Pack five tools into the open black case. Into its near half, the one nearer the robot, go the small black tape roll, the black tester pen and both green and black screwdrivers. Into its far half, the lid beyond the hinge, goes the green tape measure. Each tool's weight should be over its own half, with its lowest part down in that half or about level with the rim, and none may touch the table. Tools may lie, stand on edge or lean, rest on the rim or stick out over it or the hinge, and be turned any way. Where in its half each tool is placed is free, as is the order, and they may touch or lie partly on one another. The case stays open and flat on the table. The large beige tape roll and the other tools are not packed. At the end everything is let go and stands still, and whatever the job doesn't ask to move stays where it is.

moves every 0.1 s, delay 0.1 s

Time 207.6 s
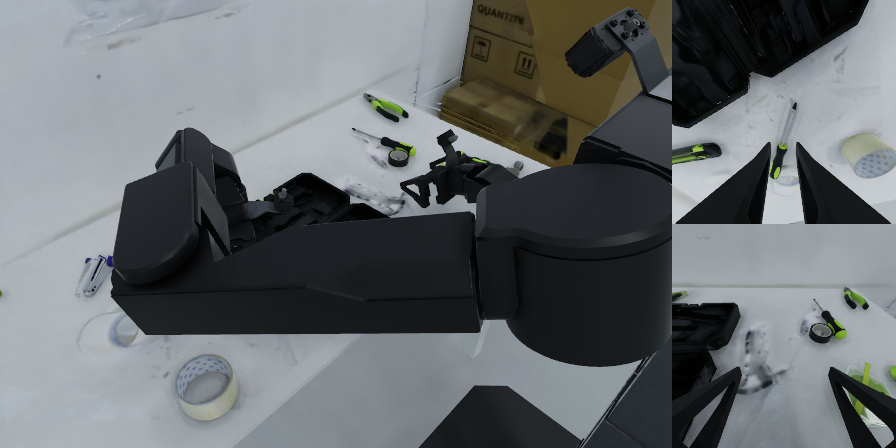C542 R546661471434537566571500571099e639658394 L458654401503600501531500405028e461584335

L486499499501505498500
L471501495501510503500
L477496496502510500500
L471490493499507507500
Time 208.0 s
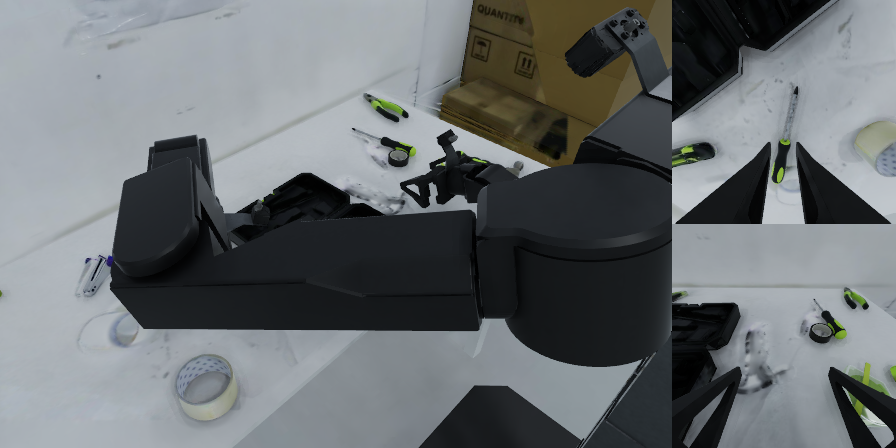C542 R546661471434537566571500571099e639658394 L451659399508600501522500402028e461582336

L476495492500504504500e499472505
L477502492501504502500e500479504
L474500486498502504500
L477497493500501504500
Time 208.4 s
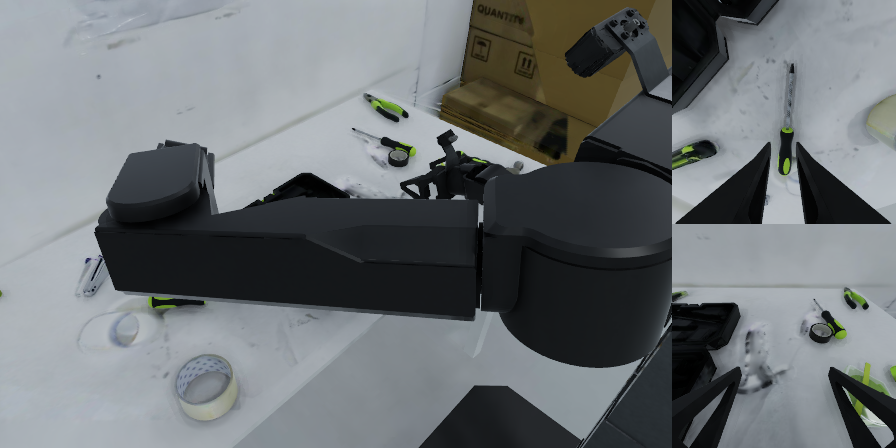C542 R546661471434537566571500571099e639658394 L445661397505600500512499401028e461573340

L482496496501502502500
L483494497
L484493498501501503500
L484494499501501503500
